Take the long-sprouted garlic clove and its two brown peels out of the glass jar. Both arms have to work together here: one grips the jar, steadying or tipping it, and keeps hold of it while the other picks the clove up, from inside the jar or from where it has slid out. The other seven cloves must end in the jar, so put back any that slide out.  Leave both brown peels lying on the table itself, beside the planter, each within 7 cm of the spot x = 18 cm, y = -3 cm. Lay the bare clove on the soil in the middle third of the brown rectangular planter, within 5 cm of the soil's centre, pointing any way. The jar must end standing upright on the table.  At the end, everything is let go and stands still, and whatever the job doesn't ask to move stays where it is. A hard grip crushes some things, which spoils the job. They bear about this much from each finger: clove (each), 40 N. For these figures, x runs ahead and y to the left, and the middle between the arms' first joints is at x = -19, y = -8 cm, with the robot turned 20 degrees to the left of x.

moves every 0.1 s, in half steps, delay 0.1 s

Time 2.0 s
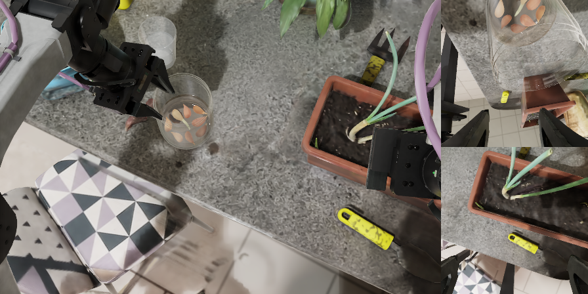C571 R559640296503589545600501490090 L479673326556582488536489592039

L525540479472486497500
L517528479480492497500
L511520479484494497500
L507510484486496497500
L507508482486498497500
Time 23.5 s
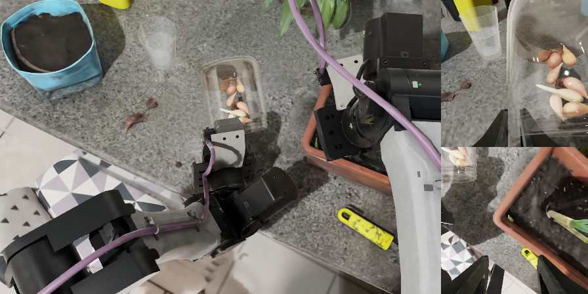C571 R542662311493597524597501526040 L496695325478532592598509520009

L515520479498500506492
L507518574500500508492
L500498554504492506492
L501492484506490506492
L505504482502498510492
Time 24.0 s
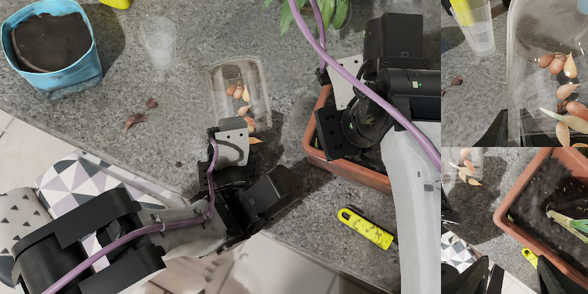C571 R542662311493597524597501526040 L496696326476533591597507523009

L511516526498506510492
L495506556500500506492
L477502559502492506492
L489506531502496508492
L512510505500502508492
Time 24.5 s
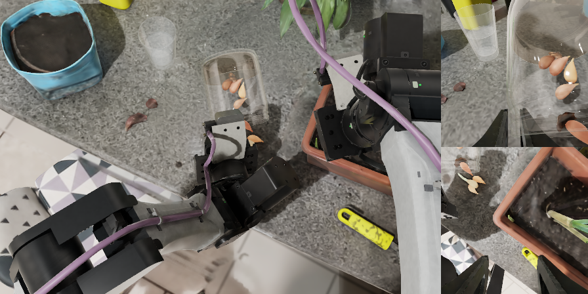C571 R542662311493597524597501526040 L496695328477534591597509521009

L518512499500504508492
L514514501500502506492
L510514504
L508512504
L508512504
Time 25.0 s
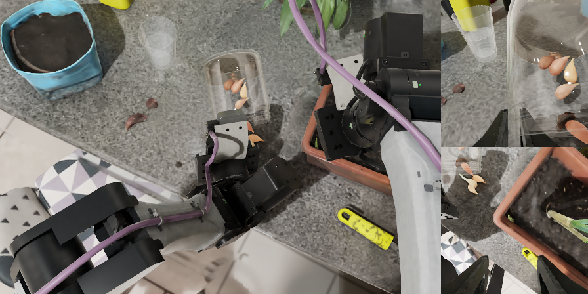C571 R542662311493597524597501526040 L498696328478533592598510519009

L504510502
L502504500
hold
L500496500
L498496502
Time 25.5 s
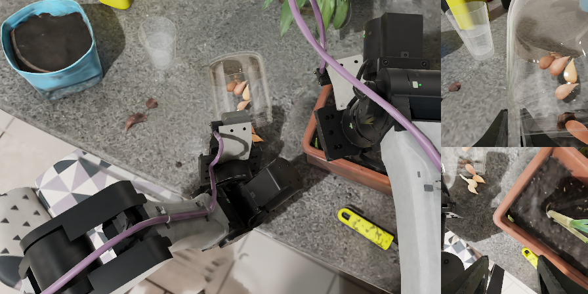C571 R542662311493597524597501526040 L499697328478533592598512519009

L498496500
L496498500
L496498500
hold
hold
hold
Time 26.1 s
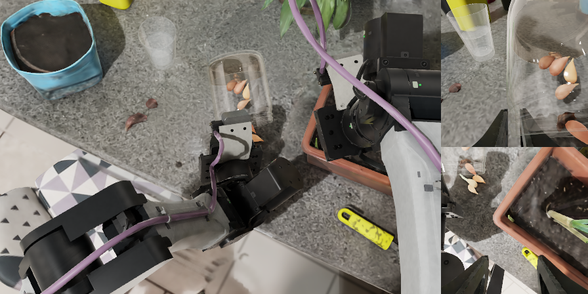C571 R542662311493597524597501526040 L499697328478533592597512519009

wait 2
L489504480504500502492
L482508459508500502492
L476512449510500502492
L474512447508500502492
L488492414508498498492
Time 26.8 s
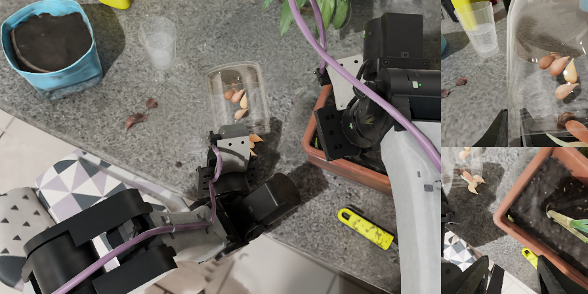C571 R542662311493597524597501526040 L497700322479529593597514518009

L501476380506496496492
L482484451
L454492546
L443486531502492502492
L458478464500492504492
